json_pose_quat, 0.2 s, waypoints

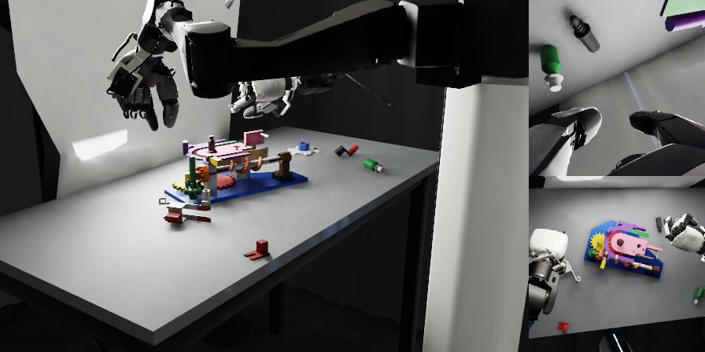R 601 -117 148, 69 18 -71, 13 92 36, 26, tips -12 -98 80, -12 -46 85, -23 -74 14, -41 -74 7, -58 -73 -5. L 441 280 208, -29 -27 -92, 95 2 -31, 29, tips 13 -99 78, 13 -45 78, 18 -72 14, 35 -73 4, 53 -71 -3. Camera -527 1046 492, 64 -71 -31, -74 -67 0
{"right": {"position": [0.601, -0.117, 0.148], "rotation": [0.354, 0.129, 0.914, 0.147], "gripper": 0.026, "thumb": [-0.012, -0.098, 0.080], "index": [-0.012, -0.046, 0.085], "middle": [-0.023, -0.074, 0.014], "ring": [-0.041, -0.074, 0.007], "little": [-0.058, -0.073, -0.005]}, "left": {"position": [0.441, 0.280, 0.208], "rotation": [0.013, -0.669, -0.714, 0.204], "gripper": 0.029, "thumb": [0.013, -0.099, 0.078], "index": [0.013, -0.045, 0.078], "middle": [0.018, -0.072, 0.014], "ring": [0.035, -0.073, 0.004], "little": [0.053, -0.071, -0.003]}}

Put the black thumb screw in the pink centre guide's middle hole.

{"right": {"position": [0.608, -0.116, 0.133], "rotation": [0.355, 0.077, 0.928, 0.082], "gripper": 0.033, "thumb": [-0.012, -0.097, 0.079], "index": [-0.012, -0.047, 0.085]}, "left": {"rotation": [0.013, -0.669, -0.715, 0.204], "gripper": 0.035}}
